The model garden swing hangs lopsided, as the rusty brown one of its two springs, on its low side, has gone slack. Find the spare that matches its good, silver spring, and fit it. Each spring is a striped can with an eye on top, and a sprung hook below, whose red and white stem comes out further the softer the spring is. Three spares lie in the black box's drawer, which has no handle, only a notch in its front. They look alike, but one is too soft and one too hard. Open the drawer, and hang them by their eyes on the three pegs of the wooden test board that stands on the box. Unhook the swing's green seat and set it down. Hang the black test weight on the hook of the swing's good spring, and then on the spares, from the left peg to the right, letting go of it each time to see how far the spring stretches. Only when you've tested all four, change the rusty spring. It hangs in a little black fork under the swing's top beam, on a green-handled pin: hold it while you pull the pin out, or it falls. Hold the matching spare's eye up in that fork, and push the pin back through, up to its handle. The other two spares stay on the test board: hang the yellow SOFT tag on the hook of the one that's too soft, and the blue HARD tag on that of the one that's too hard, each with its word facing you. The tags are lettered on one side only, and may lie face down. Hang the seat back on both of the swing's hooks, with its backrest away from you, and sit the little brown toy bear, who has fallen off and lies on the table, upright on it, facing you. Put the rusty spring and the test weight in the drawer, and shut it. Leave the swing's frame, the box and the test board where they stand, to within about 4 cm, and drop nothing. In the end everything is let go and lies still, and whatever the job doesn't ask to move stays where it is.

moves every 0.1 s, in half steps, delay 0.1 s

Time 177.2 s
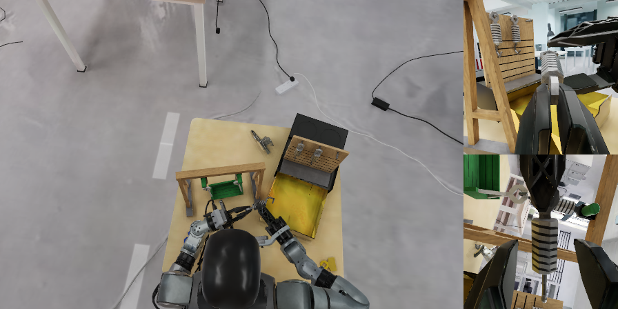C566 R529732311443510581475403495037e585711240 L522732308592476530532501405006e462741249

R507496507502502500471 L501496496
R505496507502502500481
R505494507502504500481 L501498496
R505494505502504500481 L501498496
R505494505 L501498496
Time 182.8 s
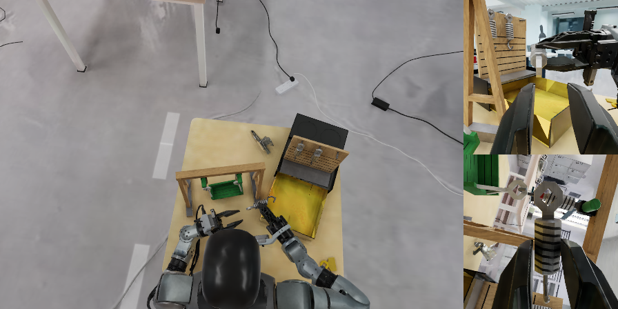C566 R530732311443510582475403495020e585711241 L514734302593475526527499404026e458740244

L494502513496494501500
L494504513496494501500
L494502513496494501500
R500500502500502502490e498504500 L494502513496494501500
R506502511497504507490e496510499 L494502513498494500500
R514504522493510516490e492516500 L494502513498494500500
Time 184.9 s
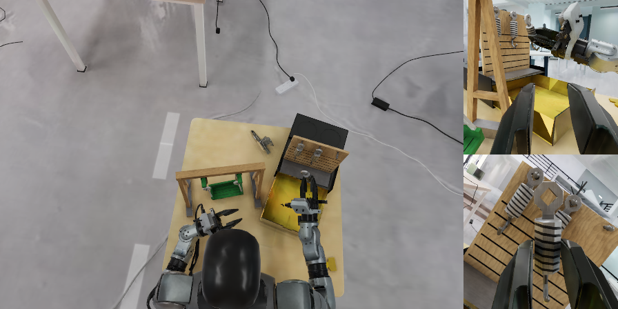C566 R568722332502474597581444483020e571729240 L514734304593476528529497404026e458740245

R502492500
R500494500
R500492500
R500492500
R500492500
R500492500
R500494500
R498494500
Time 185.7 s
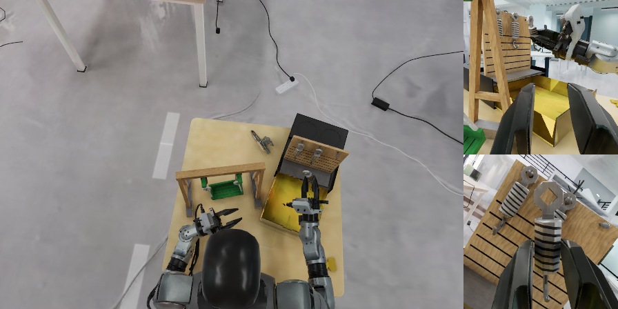C566 R568722332503473596581445482020e571729240 L513734304592475529529497404026e458740245

R500496500
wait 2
R509496504501502508490e499502504
R532490516504506524490e493506518
R558484528509512545490e484512532
R579484532512514563490e478514543
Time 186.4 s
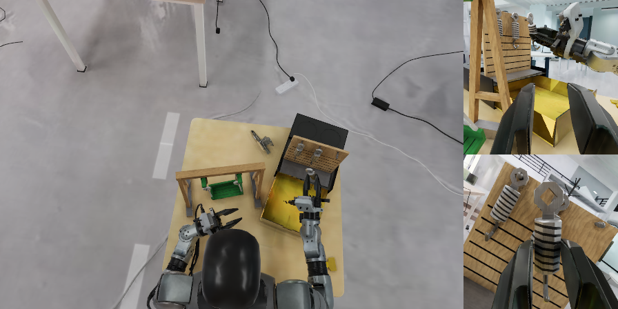C566 R571719334507471595586453479020e570730243 L513734304592475529529497404026e458740245

R583488531513514571490e476512545
R574494525515512566490e479508541
R550500515511506549490e485504529
R525504505506502523490e492502514
R507502503503500507490
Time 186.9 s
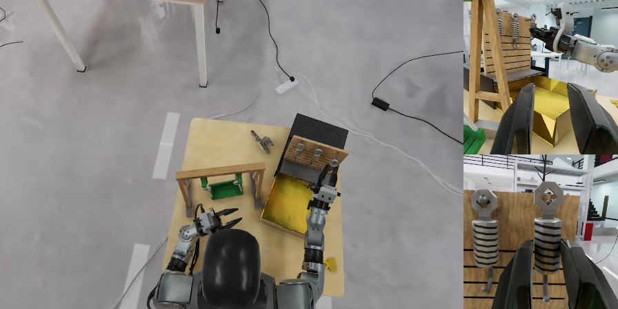C566 R586716340530470590595497468020e565732251 L513734304592475529529497404026e458740245

hold
R494496503
R494496501
R494496501
R494496503
R494496503
R494496501
R494496501
R494496503
R494496503
R494498503
R494498501
R494498501
R494496503
R494498503
R494498501
R494496501
R494496501
R494496501
R494498503e500500500
R494498503e500500500
R494498501e500500500
R494496501e500500500
R494496501
R494496503
R493498503
R493498503
R493498503
R493498503
R493498503
R494498501
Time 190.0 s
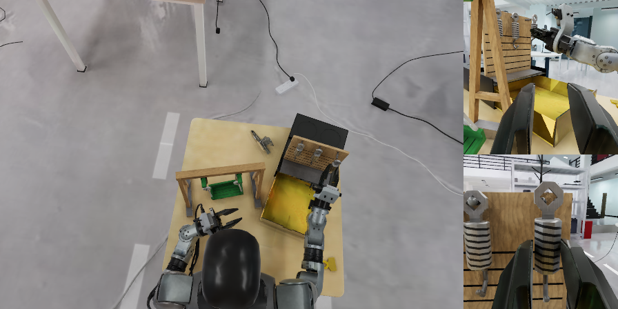C566 R587716340532469590594500467020e565732251 L513734304592475529529497404026e458740245

R494500501
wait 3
R498500502
R501502506498498500490
R501502506
R503504506
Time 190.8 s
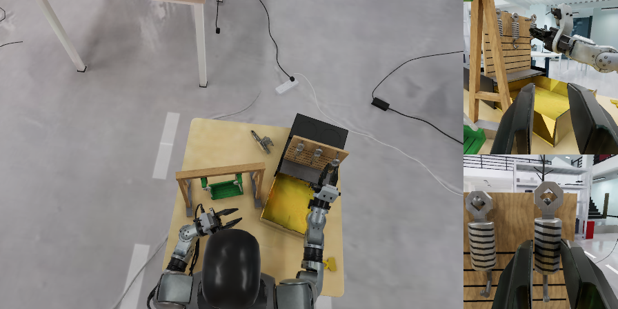C566 R586716341530470590595499468020e565732252 L513734304592475529529497404026e458740245

R505504505498502500490
R505504505
R503502504
hold
hold
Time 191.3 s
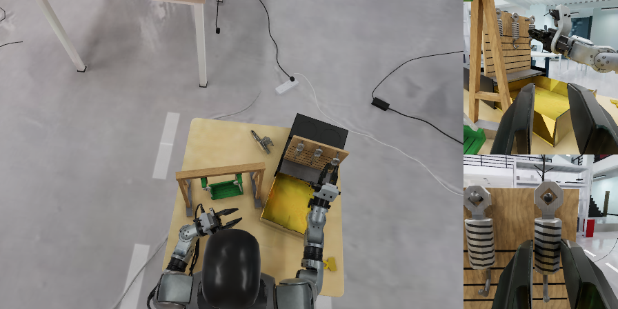C566 R586717342530471591595499468020e565732253 L513734304592475529529497404026e458740245

hold
R503500504
R503500504
R503500506
R503498506
R503498507
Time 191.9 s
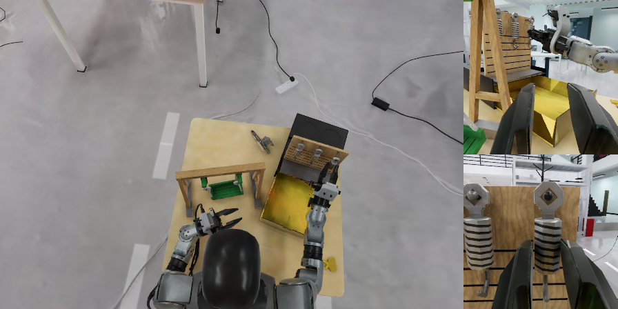C566 R587718342531471591595500468020e565732254 L513734304592475529529497404026e458740245

R505498507
R505498507
R505498507
R505498503
R505500503
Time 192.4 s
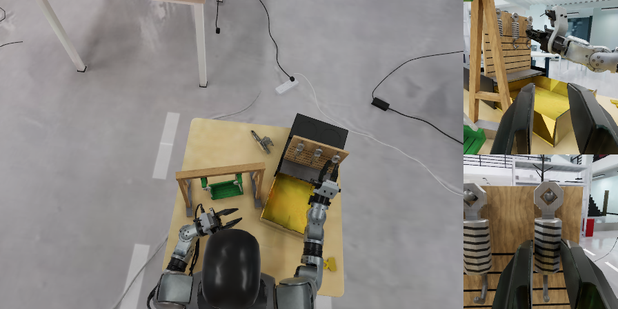C566 R587717344531471590595500468020e565731255 L513734304592475529529497404026e458740245

R505500505
R505500505
R503500504
hold
hold
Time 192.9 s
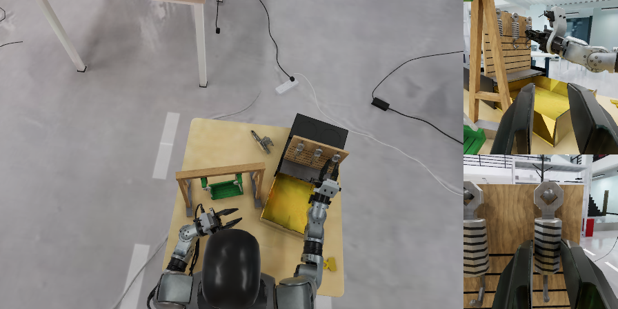C566 R588718345531471590595500467020e565731256 L513734304592475529529497404026e458740245

hold
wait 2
R502500500498502500515
R502500500498502500515
R500498500500500500512
hold
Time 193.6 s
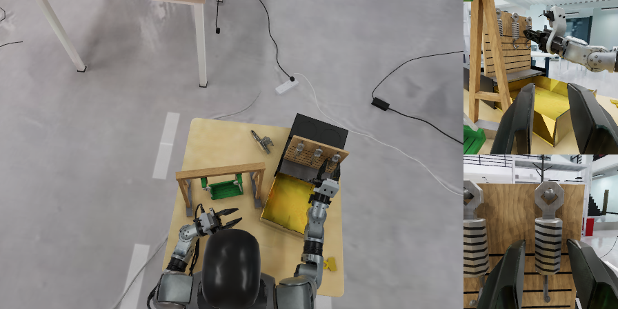C566 R588718345531471591595500467033e565731256 L513734304592475529529497404026e458740245

hold
hold
hold
R499500494
R498500488
R494500481
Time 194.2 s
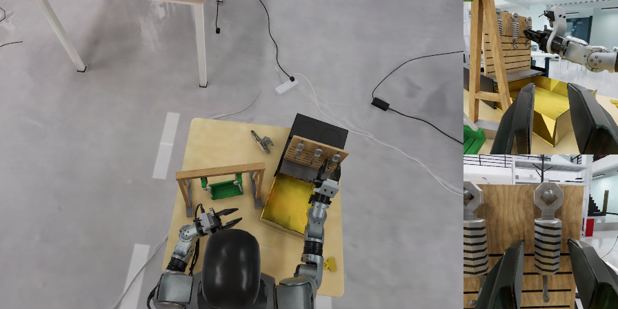C566 R588718345531471590595500468033e565731256 L513734304592475529529497404026e458740245

R492502479
R490502479
R488502482
R488504482
R489506484
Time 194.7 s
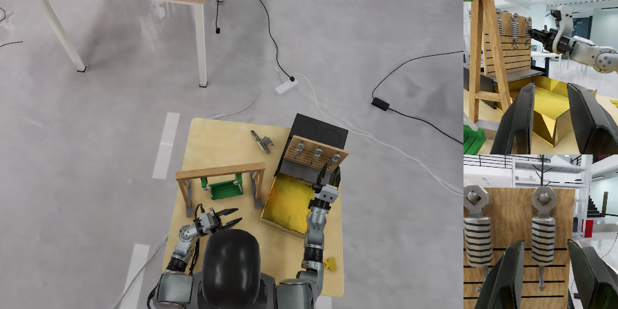C566 R587717340531470590594499467033e565732251 L513734304592475529529497404026e458740245

R489506486
R492506487
R492506487
R492506489
R492508489
